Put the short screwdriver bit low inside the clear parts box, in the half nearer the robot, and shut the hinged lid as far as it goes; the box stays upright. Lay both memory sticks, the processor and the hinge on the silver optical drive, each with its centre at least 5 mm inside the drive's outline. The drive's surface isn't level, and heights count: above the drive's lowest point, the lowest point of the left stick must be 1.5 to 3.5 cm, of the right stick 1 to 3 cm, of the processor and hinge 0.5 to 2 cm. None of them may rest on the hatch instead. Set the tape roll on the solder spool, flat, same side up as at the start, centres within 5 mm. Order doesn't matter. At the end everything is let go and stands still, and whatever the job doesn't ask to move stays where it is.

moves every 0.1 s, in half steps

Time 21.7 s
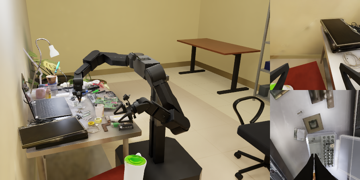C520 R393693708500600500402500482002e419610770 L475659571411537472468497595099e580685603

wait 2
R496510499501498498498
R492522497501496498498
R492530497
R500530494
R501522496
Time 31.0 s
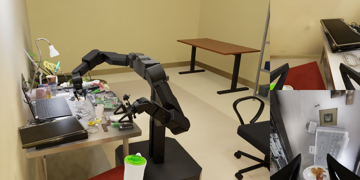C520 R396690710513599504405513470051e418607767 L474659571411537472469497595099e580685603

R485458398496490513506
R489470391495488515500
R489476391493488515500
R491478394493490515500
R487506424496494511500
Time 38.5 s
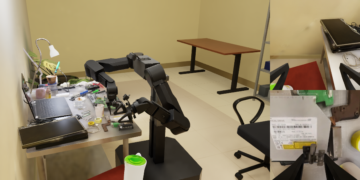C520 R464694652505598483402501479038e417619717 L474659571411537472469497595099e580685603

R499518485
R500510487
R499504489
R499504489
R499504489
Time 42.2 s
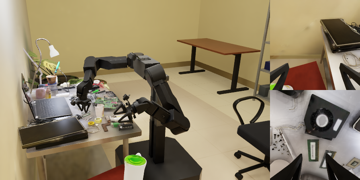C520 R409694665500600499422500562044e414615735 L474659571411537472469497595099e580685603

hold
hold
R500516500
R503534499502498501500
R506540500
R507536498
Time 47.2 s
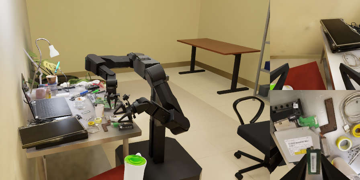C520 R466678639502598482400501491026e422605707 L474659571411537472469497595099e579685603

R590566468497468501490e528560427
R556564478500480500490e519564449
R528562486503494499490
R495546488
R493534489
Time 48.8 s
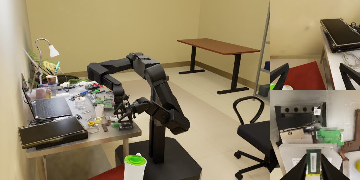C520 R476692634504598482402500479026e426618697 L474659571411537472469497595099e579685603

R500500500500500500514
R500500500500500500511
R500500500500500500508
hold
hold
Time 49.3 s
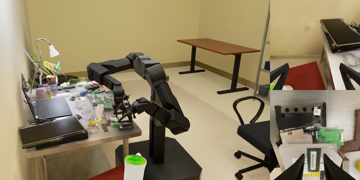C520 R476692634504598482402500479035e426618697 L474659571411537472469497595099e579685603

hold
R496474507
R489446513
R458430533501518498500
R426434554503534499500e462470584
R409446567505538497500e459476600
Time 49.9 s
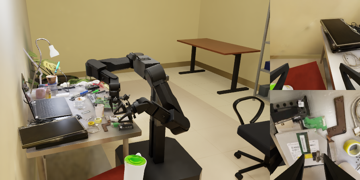C520 R466681641502599485400501495035e422612706 L474659571411537472469497595099e580685603

R413450566505536497500
R414452564504536499500
R412458564504538499500
R409470567505538497511
R406476568505538497511
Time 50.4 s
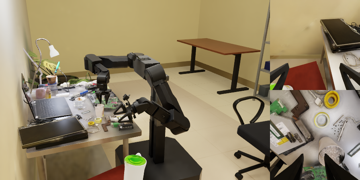C520 R447674654500599490403502525039e416607726 L474659571411537472469497595099e580685603

R402486569505540497507e495468587
R398492566504542499500e499466580
R393506564505544504500
R403526565507544498500
R414552562509542497500
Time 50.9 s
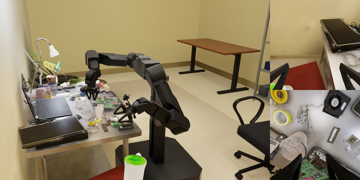C520 R422673670498600494419501558046e415604744 L474659571411537472469497595099e580685603

R422574559509544497500
R436590555508540494500
R441590550508536494500
R463574536505524497500
R483562520503510499500
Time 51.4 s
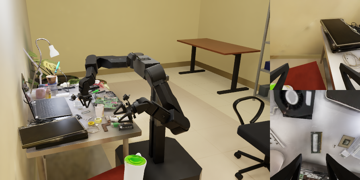C520 R409691678499600499437500577046e414614748 L474659571411537472469497595099e580685603

R498534512
R498518512
R498506508
R498504508
R498504508
R498504508
R498504508
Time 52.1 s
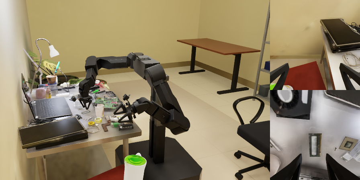C520 R409694679500600499437500578046e414617748 L474659571411537472469497595099e580685603

R499504504
hold
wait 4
R498518499
R498536499
R500542500
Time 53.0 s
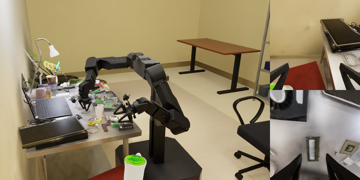C520 R408697680499600499438500578046e414619748 L474659571411537472469497595099e580685603

R503532499
R501520496
R502516492
R506516494
R508520494
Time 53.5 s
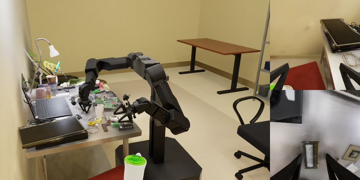C520 R408702680500600500438500579046e414622748 L474659571411537472469497595099e580685603

R509520497
R509522497
R509522497
R509522499
R509522499501498498474
R509522499501498498474
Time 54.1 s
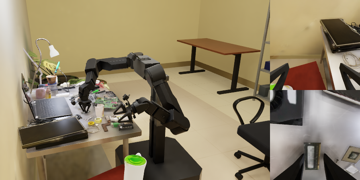C520 R407702680498600498438500578032e414622748 L474659571411537472469497595099e579685603

R514522502503500497484e502520494
R513522504504500495493
R514522502504500495493
R514522502504500495493
R512498502
R508476501
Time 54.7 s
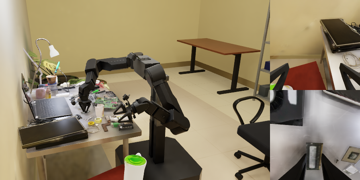C520 R408702680499600499437500578028e414622748 L474659571411537472469497595099e579685603

R507440498
R502408492
R500422487494496504490
R503462490
R509492499
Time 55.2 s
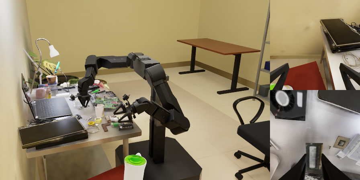C520 R407691680499600500438499578028e414615749 L474659571411537472469497595099e579685603

R511496497
R511496497
R511496497
R507496498
R503496499
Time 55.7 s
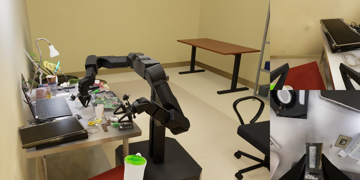C520 R408691680499600500437500578028e414614749 L474659571411537472469497595099e579685603

R501496498
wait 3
R516478490500492500490
R533460483497484501490
R553434467495470503490
R566418458492462504490
R582426449492458506490
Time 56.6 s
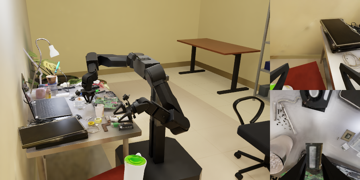C520 R418679675499600497424501565028e415608747 L474659571411537472469497595099e579685603

R593440446492458504490
R604466446495458503490
R605478444492458504490e505472428
R607490442492458504490e508480418
R601492447496458505490
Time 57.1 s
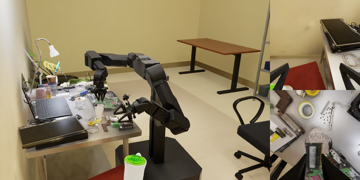C520 R443672663501600491407504537028e416603734 L474659571411537472469497595099e579685603

R603504447496460505490
R604508446494460504490
R605520448495458503490
R603530449495460503490
R601548455495462503490
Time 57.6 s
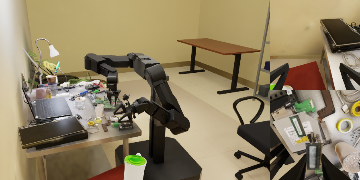C520 R466675649501599484400502505028e420605712 L474659571411537472469497595099e579685603

R600558457497460503490
R591562465499462502490e534556414
R580562461497466503490e536558423
R545564471500486500490
R515560480
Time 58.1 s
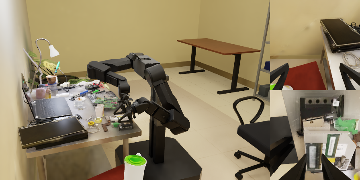C520 R485687642505598482402501479028e427616695 L474659571411537472469497595099e579685603

R496546486
R495536490e503538497
R497520491e501530498
R501514496
R494506494
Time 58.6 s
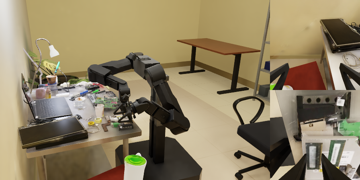C520 R486692641505598482402501479028e428621694 L474659571411537472469497595099e579685603

R494506494
R494506494
R494506494
R495504496
hold
hold
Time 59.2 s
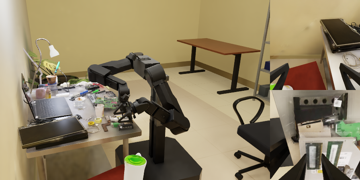C520 R485693640504598482402500480028e428621694 L474659571411537472469497595099e579685603

hold
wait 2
R502500501500500500514
R503500499500500500511
R503500499501498498508
hold
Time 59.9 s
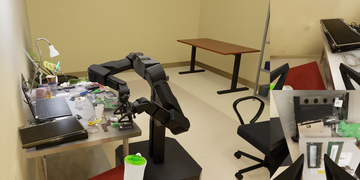C520 R485693640504598482402500479037e428621694 L474659571411537472469497595099e579685603

hold
hold
R495470509
R486442517
R451428534499496502500
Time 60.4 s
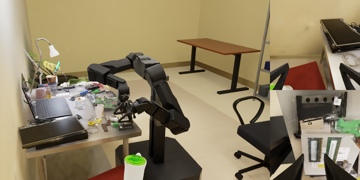C520 R484688642505599484402501478037e426618698 L474659571411537472469497595099e579685603

R416428550501492504500
R393440562503494503500e451440623
R397442559501494503500e461442624
R398450559503494503500
R394454560503494505500
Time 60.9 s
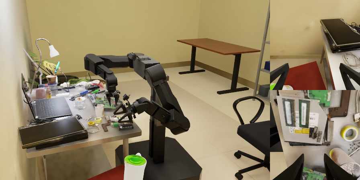C520 R463677655505599488404501470037e417606721 L474659571411537472469497595099e580685603

R390466559503496505511
R382476558503500505511
R380484557503500505507
R378490559504500506500e509464583
R376502563504500506500e510468571
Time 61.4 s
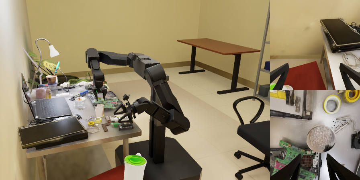C520 R437673671505600493408502461048e416600746 L474659571411537472469497595099e580685603

R374504562504500506500
R378520563504500506500
R381532560504500506500
R390544559505500504500
R396558561506500502500
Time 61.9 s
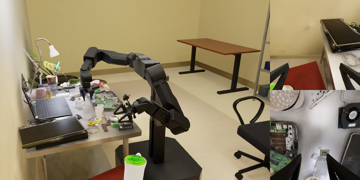C520 R411680684501600497411499454048e417600755 L474659571411537472469497595099e580685603

R402562561506502500500
R405560559506502502500
R437554538
R472550520502508501500
R496530507
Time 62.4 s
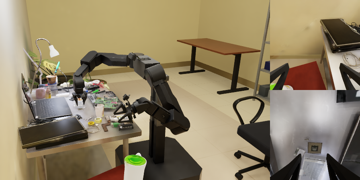C520 R397693693500600500411500454048e416608756 L474659571411537472469497595099e580685603

R501510504
R497498503
R497496503e500506506
R497496503
hold
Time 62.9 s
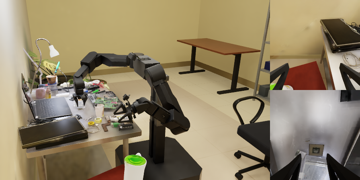C520 R398695693500600501411501454048e416610756 L474659571411537472469497595099e580685603

R495498503
R495496503
R497496503
hold
hold
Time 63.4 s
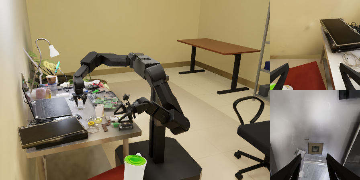C520 R397694693500600500411500455048e416610756 L474659571411537472469497595099e580685603

hold
hold
R499518496499506497500
R497536491499512497500
R497544495501510498500
R502536494
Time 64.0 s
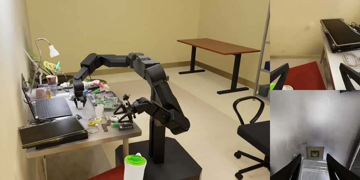C520 R396699694501600500408501460048e415613756 L474659571411537472469497595099e580685603

R501524492
R501522492
R504522495
R505520497
R507522498
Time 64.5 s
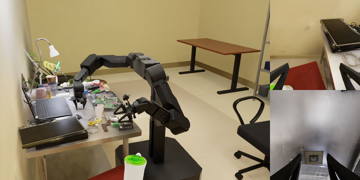C520 R396702693500600499409500460049e415615756 L474659571411537472469497595099e579685603

R509524499
R509522499
R509522499
R509522499503500499477
R509522499503500499477
